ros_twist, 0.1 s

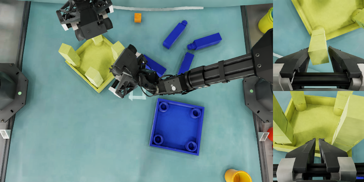R 83 79 39, 45 70 -55, 84 -54 0, 4. L 202 144 111, -1 -1 -100, -41 91 0, 33. Camera -131 7 668, 21 -1 -98, 0 -100 1

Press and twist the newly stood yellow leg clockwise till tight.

right_twist: {linear: {x: -0.017, y: -0.024, z: 0.076}, angular: {x: -0.03, y: 0.01, z: 0.02}}
right_gripper: {position: 0.004}
left_twist: {linear: {x: 0.006, y: -0.009, z: 0.024}, angular: {x: 0.03, y: -0.02, z: 0.00}}
left_gripper: {position: 0.056}
